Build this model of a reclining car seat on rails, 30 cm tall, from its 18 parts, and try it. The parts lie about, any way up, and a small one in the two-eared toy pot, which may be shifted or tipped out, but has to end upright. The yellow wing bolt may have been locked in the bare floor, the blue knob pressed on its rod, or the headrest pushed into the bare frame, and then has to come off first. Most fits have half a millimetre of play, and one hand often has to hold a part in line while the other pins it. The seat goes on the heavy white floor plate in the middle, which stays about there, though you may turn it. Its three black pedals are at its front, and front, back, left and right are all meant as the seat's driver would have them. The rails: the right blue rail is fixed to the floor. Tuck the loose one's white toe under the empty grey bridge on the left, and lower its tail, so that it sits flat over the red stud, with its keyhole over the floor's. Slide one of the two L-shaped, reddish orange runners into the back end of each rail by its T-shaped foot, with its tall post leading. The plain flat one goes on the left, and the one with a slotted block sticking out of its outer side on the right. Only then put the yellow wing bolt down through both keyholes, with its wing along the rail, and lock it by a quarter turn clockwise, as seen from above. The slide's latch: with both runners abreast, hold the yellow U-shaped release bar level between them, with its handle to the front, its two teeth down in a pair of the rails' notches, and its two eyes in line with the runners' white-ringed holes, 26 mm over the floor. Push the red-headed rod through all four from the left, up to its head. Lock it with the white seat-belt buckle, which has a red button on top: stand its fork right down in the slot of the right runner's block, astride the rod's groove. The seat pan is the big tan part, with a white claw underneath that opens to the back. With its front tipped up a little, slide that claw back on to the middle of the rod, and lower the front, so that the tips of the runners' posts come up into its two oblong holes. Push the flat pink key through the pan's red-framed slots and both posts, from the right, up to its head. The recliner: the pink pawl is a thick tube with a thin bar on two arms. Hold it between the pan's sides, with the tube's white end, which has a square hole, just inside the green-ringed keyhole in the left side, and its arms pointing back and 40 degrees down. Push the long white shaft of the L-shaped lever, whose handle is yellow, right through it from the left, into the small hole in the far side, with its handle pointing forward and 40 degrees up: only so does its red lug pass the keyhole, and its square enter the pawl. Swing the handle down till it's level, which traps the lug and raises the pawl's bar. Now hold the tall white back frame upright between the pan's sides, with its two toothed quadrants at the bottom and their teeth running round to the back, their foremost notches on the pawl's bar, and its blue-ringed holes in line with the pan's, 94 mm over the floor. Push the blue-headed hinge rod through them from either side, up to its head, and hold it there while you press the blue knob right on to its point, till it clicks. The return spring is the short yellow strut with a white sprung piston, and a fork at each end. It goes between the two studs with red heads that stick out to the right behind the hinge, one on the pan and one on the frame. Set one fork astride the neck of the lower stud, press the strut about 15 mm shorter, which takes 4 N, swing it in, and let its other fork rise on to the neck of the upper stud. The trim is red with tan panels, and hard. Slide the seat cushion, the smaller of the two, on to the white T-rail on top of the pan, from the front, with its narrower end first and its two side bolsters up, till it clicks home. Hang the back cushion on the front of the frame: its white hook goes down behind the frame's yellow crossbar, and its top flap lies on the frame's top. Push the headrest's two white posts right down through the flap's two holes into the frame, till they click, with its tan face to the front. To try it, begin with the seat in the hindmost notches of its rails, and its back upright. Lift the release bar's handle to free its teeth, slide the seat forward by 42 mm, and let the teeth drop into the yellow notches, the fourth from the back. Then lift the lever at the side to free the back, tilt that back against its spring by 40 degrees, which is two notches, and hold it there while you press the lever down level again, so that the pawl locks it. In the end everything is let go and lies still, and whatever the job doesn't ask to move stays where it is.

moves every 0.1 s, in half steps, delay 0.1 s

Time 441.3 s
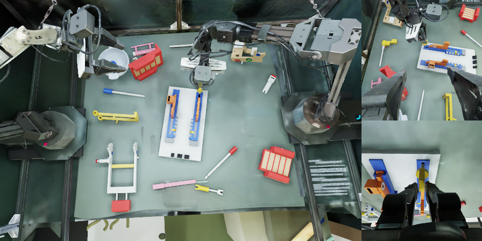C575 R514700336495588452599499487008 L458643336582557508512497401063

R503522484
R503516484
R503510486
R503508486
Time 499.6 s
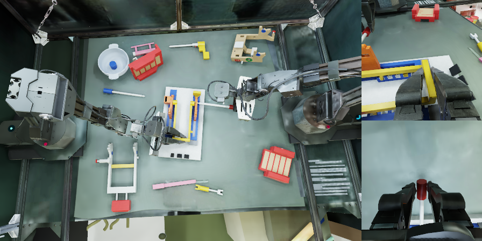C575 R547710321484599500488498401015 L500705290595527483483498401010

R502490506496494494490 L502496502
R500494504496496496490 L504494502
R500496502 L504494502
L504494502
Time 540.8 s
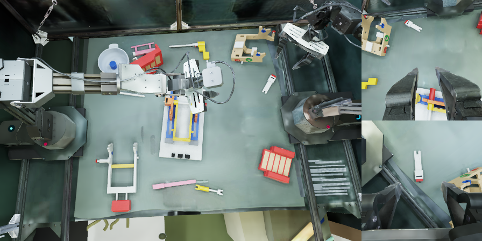C575 R589688354482597483422496563061 L525671325575563520515514402025

R511582489490514499500 L506490506
R509578489490508497500 L506490506
R505568486490502497500 L506488506
R505558484490500497500 L504492506
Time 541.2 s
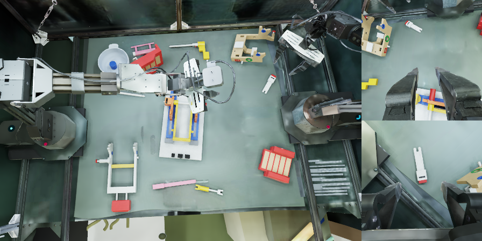C575 R590698354480597484426496567061 L526670325575563521515514402025

R505548484492500498500
R503538482492500500500
R503534480490500499500
R505534480490500497500
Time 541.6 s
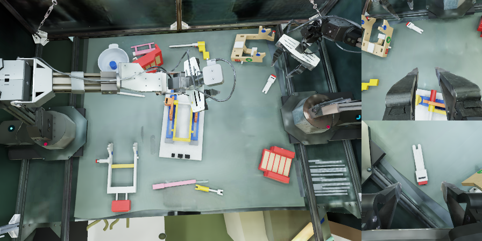C575 R589703354480597484426496567061 L526669325575562521516514402025

R507534480490500497500
R507534478490500497500
R507534480490500497500
R507530478490500497500
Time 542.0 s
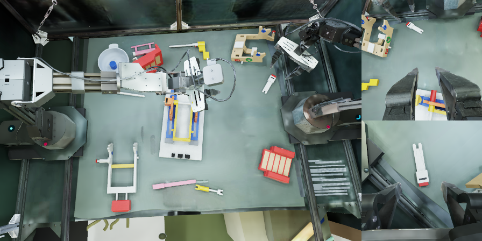C575 R590706354480597484426496567061 L526669325575562521516514402025

R507524478490500497500
R505518480490500497500
R505516482490500497500
R505516480490500497500
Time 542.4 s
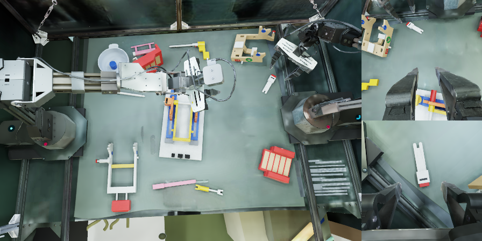C575 R590707354480597484426497567061 L526669325575562521516514402025

R505516480490500497500
R505516480490502497500
R505516480490502497500
R505516480490500497500
R505516482490500497500
R505516480490500497500
R505514482492500498500
R505514482492500498500
R505516482490500497500
R505516482490500497500
R505516480490500497500
R505514482492500498500
R505514480490500497500
R505514482492500498500
R505514482492500498500
R505514482490502497500
R505514482492500500500
R505514480490500497500
R505516480490500497500
R505514482490500497500
R505514482492502498500
R505514482490500497500
R505514482490500497500
R505514482492502498500
R505514484492500498500
R505514482492500498500
R505514482492500498500
R505514482490500497500
R505514482492500498500
R503522480492500500500
R501530476490500499500
R504534474490500499500
R504534474488500497500
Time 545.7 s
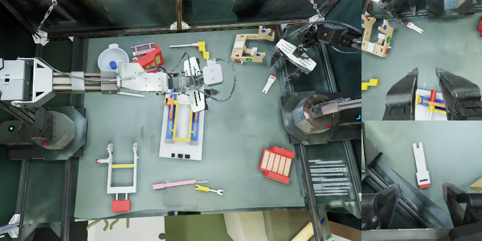C575 R590709353480597484426496568061 L526669325575562521516514402025

R504532474490500497500
R502530474490500497500
R502530472490500499500
R502532472488498499500
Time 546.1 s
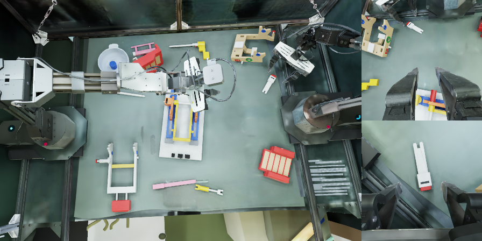C575 R589712353480597483427496568061 L526669325575562521516514402025

R504526474490498497500
R503520476490500497500
R503516476490500497500
R505516478490500497500
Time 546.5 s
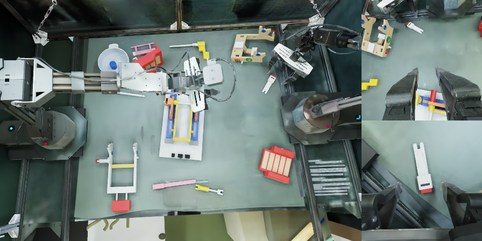C575 R589713352480596483427496568061 L526669325575562521516514402025

R505516476490500497500
R505516476490500497500
R505514476490500497500
R505514476490500497500
R505514476490500497500
R505514476490500497500
R505514476490500497500
R505516478490500497500
R505516478490500497500
R505514476490500497500
R505514476490500497500
R505514476490500497500
R505514476490500497500
R505514476490500497500
R505514478490500497500
R503514478490500497500
R503512482492500500500
R503510484494500500500
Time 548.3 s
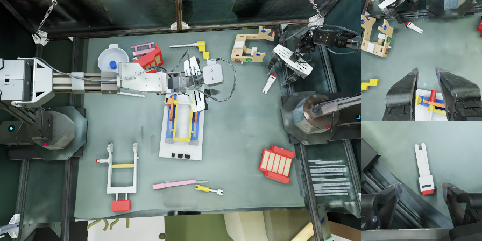C575 R589714351480596482427498568061 L526669325575562521516514402025

R503510486494500498500
R503510486494498498500
R503508486494498498500
R503508486494500500500
R503508486494500500500
R503508486494500498500
R503510486494498498500
R505510486494500498500
R503508486494500500500
R503508486494500500500
R505508486494500498500
R505508486494500498500
R505510486494500498500
R503508486494500500500
R503508486494500500500
R505510486494500498500
R505510486494500498500
R505510486494500498500
R503508486494500500500
R503508486494500500500
R503512484494500498500
R503516484494500498500
R503518482494500498500
R503520480492500498500
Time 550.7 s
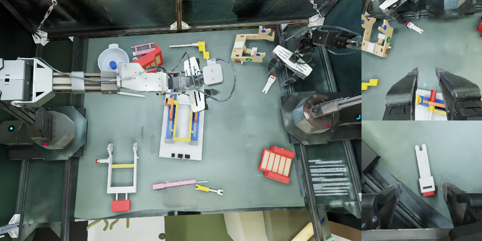C575 R589715351480596482427498568061 L526669325575562521516514402025

R501518480492500500500
R501518480494498500500
R503516482
R503512484494498498500
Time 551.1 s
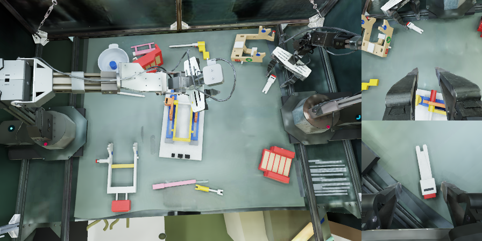C575 R589716350480596482427498568061 L526669325575562521516514402025

R503510484494498498500
R503510484494500498500
R503510484494500498500
R503508486494500500500
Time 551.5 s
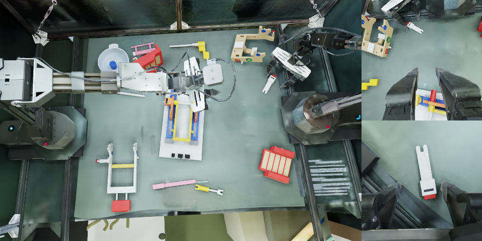C575 R589716350480596481427498568061 L526669325575562521516514402025

R503508484494500500500
R503510484492500498500
R505510484492498498500
R505510486494498498500
R503508486
R503508486
R503508486
R505508486494500500500
R505508486
R503508486494500498460
R503508486494500498460
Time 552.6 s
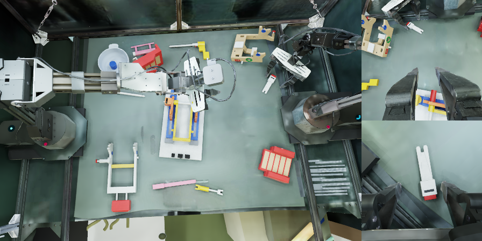C575 R589716350480596481426498568047 L526669325575562521516514402025

R503508486494500498460
R505508486494498498472
R505508486494500500476
R503508488494500500476
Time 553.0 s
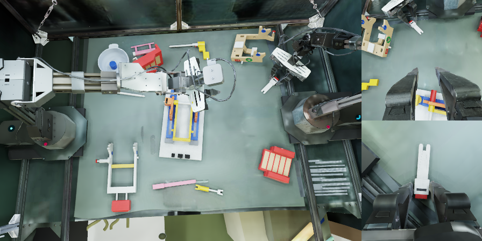C575 R589716350480596481426498568024 L526669325575562521516514402025

R503508486494500498476
R503508486
R505508488
R503508488
R503508488
R503508488
R503508488
R503508488
R503508488
R503508488
R503508488
R503508488
R503508488
R503508488
R503508488
R503508488
R503508488
R503508488
R503508488
R503508488
R503508488
R503508488
R503508488
R505496486 L493504514502500506500
R505486484 L484508525503500512500
R505464486498498500490 L469514546507500520500
R503448490 L458518562508500527500
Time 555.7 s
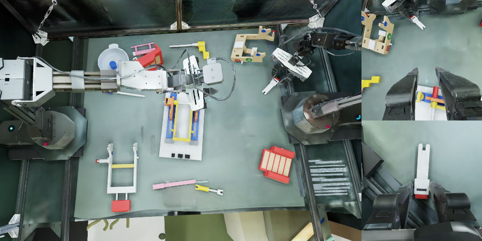C575 R589714348480596479426500568024 L523671329571567522514517402025

R502454494 L467512550507500522500
R493450510506492500490 L461508548502502524500
R487442523512486501490 L451512549502508530500
R487452523510486501490 L460514538502506524500
